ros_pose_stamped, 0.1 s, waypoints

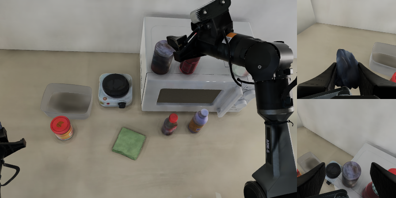R 400 -150 482, 72 48 -50, 57 -82 5, 72. L 259 369 190, 87 25 -42, 27 -96 -1, 28. Camera 0 -4 881, 48 -11 -87, -5 -99 10
right_pose: {position: {x: 0.4000, y: -0.1502, z: 0.4816}, orientation: {x: -0.822, y: -0.271, z: -0.484, w: 0.131}}
right_gripper: {position: 0.0715}
left_pose: {position: {x: 0.2591, y: 0.3689, z: 0.1903}, orientation: {x: -0.835, y: -0.112, z: -0.533, w: 0.076}}
left_gripper: {position: 0.0283}

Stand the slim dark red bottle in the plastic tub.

right_pose: {position: {x: 0.4012, y: -0.1815, z: 0.4873}, orientation: {x: -0.809, y: -0.253, z: -0.512, w: 0.136}}
right_gripper: {position: 0.0710}
left_pose: {position: {x: 0.2586, y: 0.3694, z: 0.1896}, orientation: {x: -0.837, y: -0.109, z: -0.531, w: 0.071}}
left_gripper: {position: 0.0000}
